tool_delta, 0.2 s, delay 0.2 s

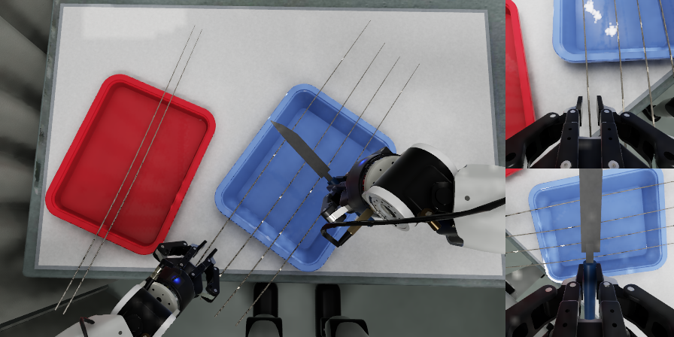R 126 615 64, -18 98 10, 71 6 70, 16. L -94 774 -40, 34 84 42, 78 0 -62, 21. Camera 837, -1 99 15, 100 1 0

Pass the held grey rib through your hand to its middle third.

R500500500500500500484 L565499523501484498502
